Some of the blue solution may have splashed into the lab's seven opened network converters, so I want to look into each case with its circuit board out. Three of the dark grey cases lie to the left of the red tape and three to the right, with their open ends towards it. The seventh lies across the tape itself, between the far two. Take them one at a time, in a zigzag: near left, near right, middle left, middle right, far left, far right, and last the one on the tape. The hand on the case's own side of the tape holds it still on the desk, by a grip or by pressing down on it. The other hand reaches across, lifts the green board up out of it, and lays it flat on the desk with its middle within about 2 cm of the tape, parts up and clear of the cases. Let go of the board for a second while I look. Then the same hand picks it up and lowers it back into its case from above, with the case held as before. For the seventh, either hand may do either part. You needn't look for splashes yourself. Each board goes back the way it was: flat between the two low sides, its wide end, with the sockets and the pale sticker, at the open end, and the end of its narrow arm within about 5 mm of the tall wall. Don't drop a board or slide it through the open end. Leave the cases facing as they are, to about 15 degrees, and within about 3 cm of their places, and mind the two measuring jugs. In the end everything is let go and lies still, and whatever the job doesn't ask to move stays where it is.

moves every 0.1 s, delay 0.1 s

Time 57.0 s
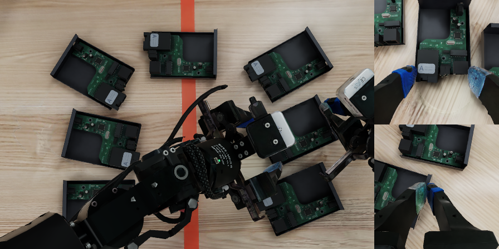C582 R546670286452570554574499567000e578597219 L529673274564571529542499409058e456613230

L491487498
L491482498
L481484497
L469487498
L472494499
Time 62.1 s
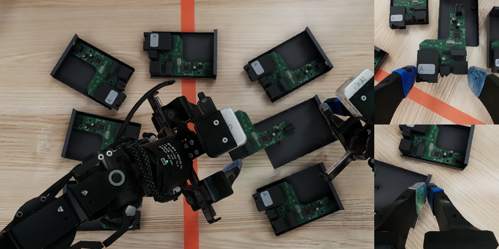C582 R546670286452570553574499567000e578597219 L516664274563571532545501410058e442610227

L520506498
L518506500500500500490
L515504500
L511502502
L509503501
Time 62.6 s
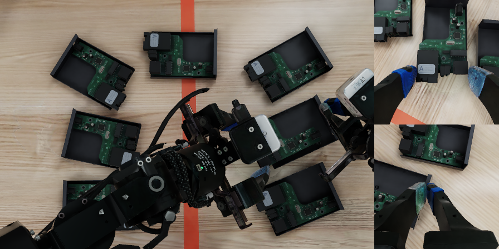C582 R546670286452570553574499567000e578597219 L524667272563571531545500411058e449612228

L507504502
L506505501
L505505501
L505505501500501499490
L504503501
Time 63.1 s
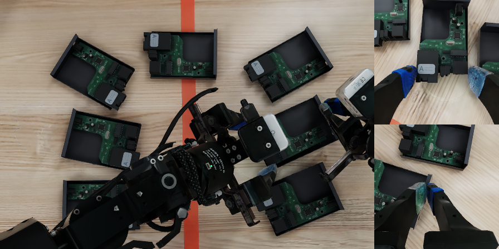C582 R546670286452570553574499567000e578597219 L527670273563571532545500411058e452612229

L503500500
L503498499
L503498499
L503499499
L503499499
L502499499
hold
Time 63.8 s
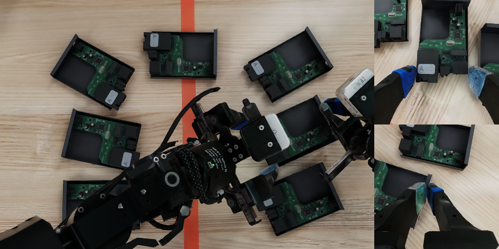C582 R546670286452570553574499567000e578597219 L527671273563571531545500410058e453612229

hold
L501502500500502500490
L502504500499503499490
L502505502
L502505503
L504506502
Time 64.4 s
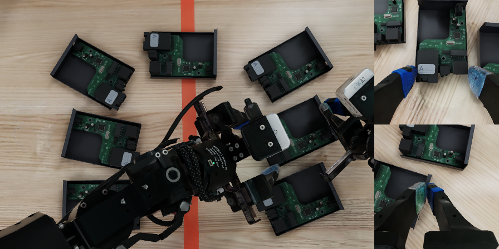C582 R546670286452570553574499567000e578597219 L528672273565570529542499409058e454612230

L504506502
L502505502
L501502501
hold
hold
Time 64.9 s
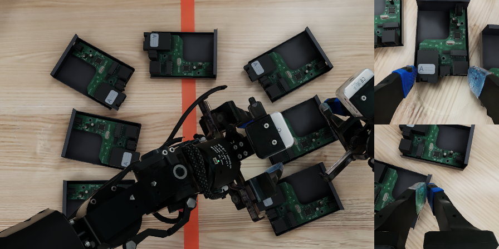C582 R546670286452570553574499567000e578597219 L530674274565570529542499409058e456612231

hold
L499501500500500501515
L499500500500500501515
L500500500500500500512
hold
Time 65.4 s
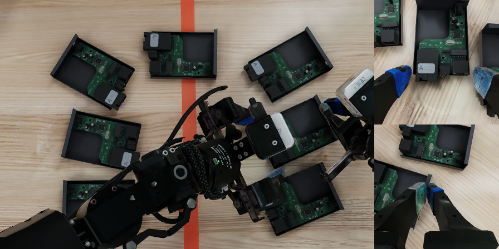C582 R546670286452570553574499567000e579597219 L530674274565570529542499409071e456612231

R498493506 L496492500
R497485513 L492485499500499501500
R486476516501499500500 L481477502501494499500
R476468519504498501500 L472472507501490497500
R464471520506497503514 L465481510501490497500
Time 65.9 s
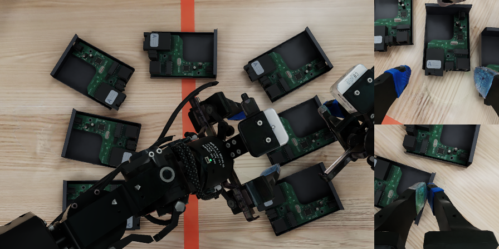C582 R544669285454575547573501569000e579597220 L525667275564570532545500411072e450612229

R462480518506497503507 L464488513502491497500
R463486516506497503500 L466494512501491498500
R462488514505497503509 L466496513501491498488
R463488515505497503512 L466496514502491498488
R464486515505497503508 L466499514501492499492
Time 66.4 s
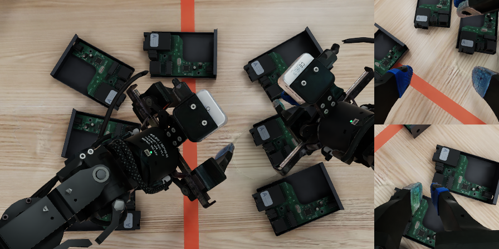C582 R528666287451575546568500573012e575600222 L509662280561567543558501418065e439609225

R466487515505498503515 L467499514501492498488
R465488516505498502515 L466499515501491498489
R465489515504498503509 L464500513501491499494
R465488515504498503515 L463500514501491499489
R467490515504498502514 L463500514501491498489
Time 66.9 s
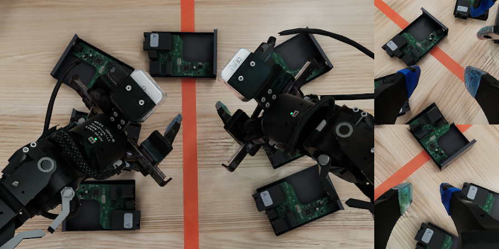C582 R512665288448574543563500577033e568604226 L493661287556563553568501427048e432606222

R467489515505498502508 L464500514501491499493
R466489514504498502515 L464500513501491499489
R465490514504498502514 L463499514501491498490
R466489515504498503508 L464500513501492499494
R467491514504498503515 L463501514502491499488
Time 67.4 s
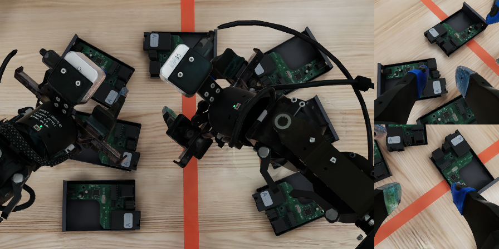C582 R496664290446574540558499581057e559607231 L477660294550560562578500437031e428603220

R467492515504498502515 L464500514502491498489
R467492514503498503509 L464501513501491499494
R471494514503499503500e475501510 L469504511501493499500
R477497514504499502500e478500508 L476505509501495499500
R478496512503500503500 L480506507500495499500
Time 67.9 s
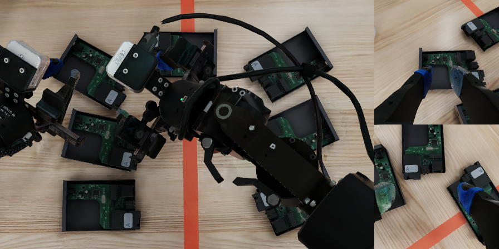C582 R482666291444574538553497584071e548608236 L462662299543558569585500447020e426601220

R483494512503500503500 L485502508501496499500
R485493512503500503500 L489502507501497499500
R490493512503501503500 L492501505
R493494511503501503500 L496502504
R496496510503500503500 L499504503
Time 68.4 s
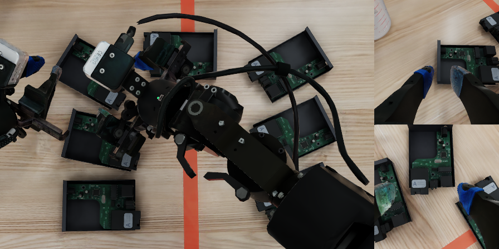C582 R477668292443574537553498585071e541608238 L456664301541558571587499451020e427602221

R496497510502500503500 L500506503
R496497510502500503500 L500507502
R496496510503500504500e499495510 L500507502
R496494510503501503500e501495509 L500504501
R498492511503501502500
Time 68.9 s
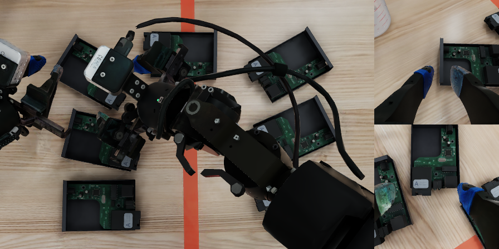C582 R475671291441573535550499586071e540608239 L455667302540557572587499451020e429603223

R499491512503502503500
R499491511503502503500
R499491511503502503500
R498490511503502503500
R498492509502501502500
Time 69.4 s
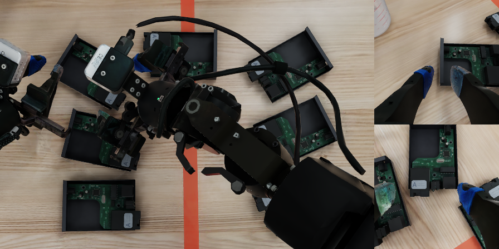C582 R476670292441573536551499586071e540607240 L455667302540557572587499451020e429603223

R499496505
R499497503
R499499501
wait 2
L500506500
L500512500
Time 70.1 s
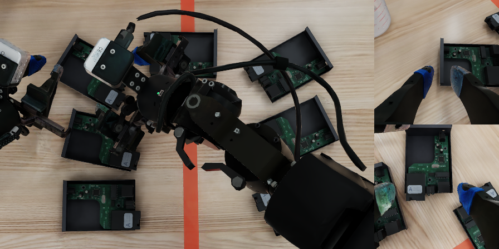C582 R475669294441572537551498586071e540607241 L455667302541557572587499451020e429603223

L500514500
L500511500
L499506501500500501480
L500502500500500501480
L500500501500500500491
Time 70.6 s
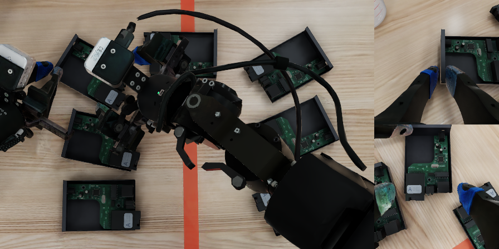C582 R476669294441572537552498586071e540607241 L455672302540557571587500451005e432605226

hold
R500504500 L500501499
R500507500 L499502498
R500509498499499500500e496497506 L500502497
R500508498e496496506 L500502497
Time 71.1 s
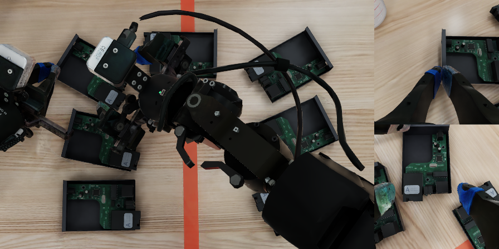C582 R476670294440571538552499585071e539606241 L455672302541557572587500451001e432605226

R500509499 L500502498
R500509498
R499507497
R500504498
R499502498
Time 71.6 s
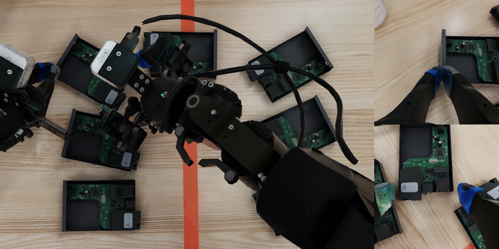C582 R476674294440571537553499585071e537606242 L455672302541556572587500451001e432605226

R498501498
R498500498
R499500498
hold
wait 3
R499500500500499500470
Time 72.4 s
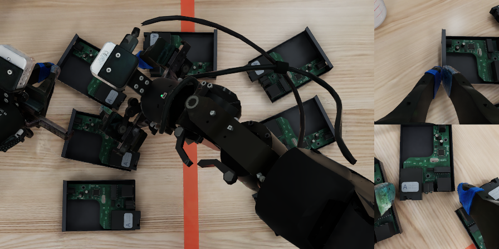C582 R476674294440571537552499585071e537606243 L455672302541556572587500451001e433605226

R499500500500499501470
R500500501500500500481
R500500501500500500483
R503497499500501500483
R507494498499501500483
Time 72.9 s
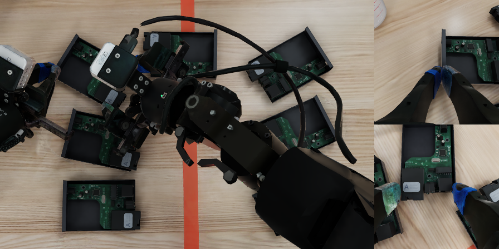C582 R476674294440571536551499586059e538606242 L455672302541556572587500451001e433605226

R508487497
R508483496
R514483489
R521487480
R521494481
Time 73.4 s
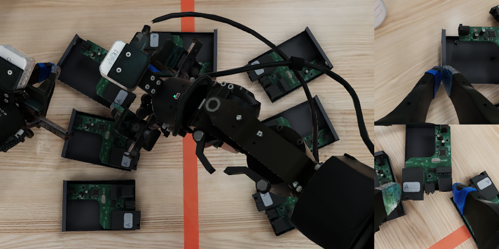C582 R481668291440572536551499586059e548606240 L455672302541556572587500451001e433605226

R518496479
R518496475
R517498478
R518501476500500500490
R518499474
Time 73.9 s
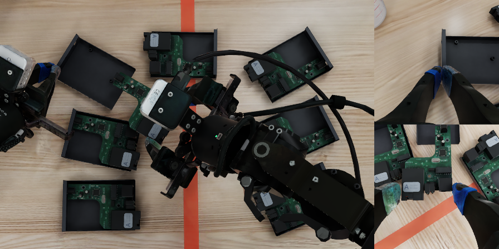C582 R492667280441572536551500586059e561606231 L455672302541556572587500451001e433605226

R516499479
R517502475
R517500473
R518502476
R514506479
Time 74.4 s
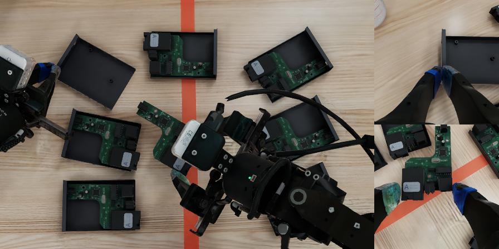C582 R501667269441572536551499586059e570603223 L455672302541556572587500451001e433605226

R511507484
R512508486
R512509486
R509506489
R507505493
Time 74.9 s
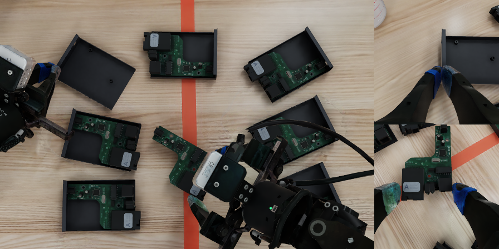C582 R505670261440571536551499586059e574601219 L455672302541556572587500451001e433605226

R504506496
R503507498
R503509496
R500509496
R500509496499499500490
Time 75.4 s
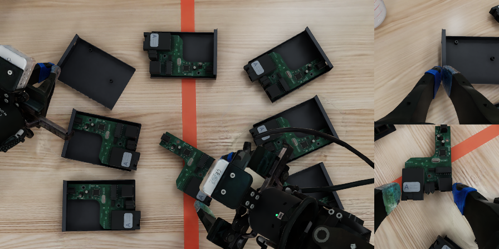C582 R507672260440571536551499586059e574601218 L455672302541556572587500451001e433605226

R501507497
R501504498500499500515e498502495
R500502498500500500515e498502495
R500501499500501500512
hold
